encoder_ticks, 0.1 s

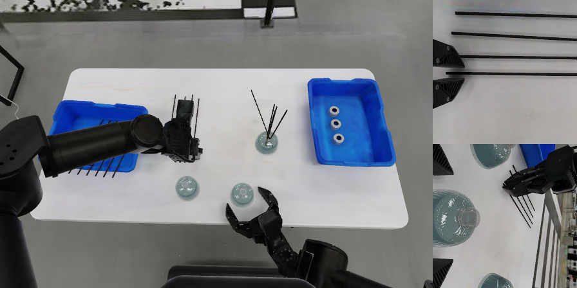R joints -5 -50 67 -117 -34 -2 -36, 336 -46 26, 80 44 -41, 48 -88 0, 103. L joints 97 144 71 -90 143 26 55, 463 120 15, 17 -1 -98, -4 -100 0, 15. Camera 151 -1 856, 39 4 -92, 3 -100 -3
1996,1475,2810,721,1663,2029,1640,103,3153,3687,2859,1028,3675,2339,2672,15

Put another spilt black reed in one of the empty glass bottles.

1987,1487,2808,733,1654,2038,1647,64,3152,3687,2858,1029,3672,2343,2669,0
